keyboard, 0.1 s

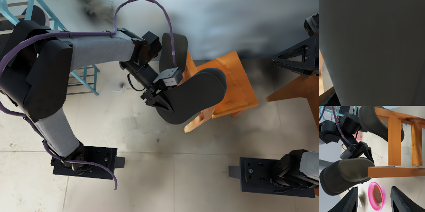R 256 415 238, -87 44 21, 48 86 19, 35. L 1 542 177, 67 42 -61, -40 -48 -78, 54. Camera 1079, -8 95 30, 100 8 0

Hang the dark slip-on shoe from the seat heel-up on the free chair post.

L> d1 f3 s1 k1 x41
